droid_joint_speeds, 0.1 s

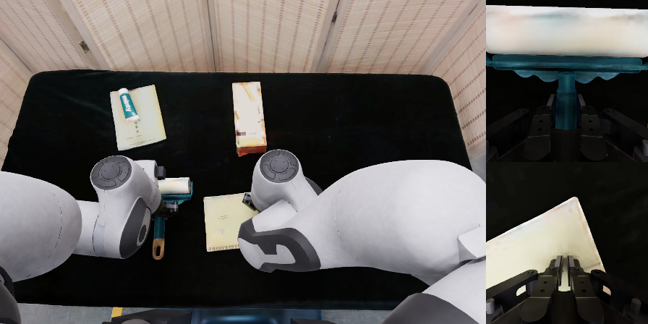R joints 5 12 21 -154 -11 164 6, 353 -51 27, -2 2 -100, -25 -97 -1, 7. L joints -5 2 1 -168 -1 170 -54, 326 234 32, 0 0 -100, 12 -99 0, 24. Camera 152 -9 867, 38 3 -92, 7 -100 -1

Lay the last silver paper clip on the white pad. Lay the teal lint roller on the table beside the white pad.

[-0.02, -0.01, 0.01, -0.01, 0.00, 0.00, -0.02, 1.00, 0.00, 0.00, 0.00, -0.01, 0.00, 0.00, 0.00, 1.00]
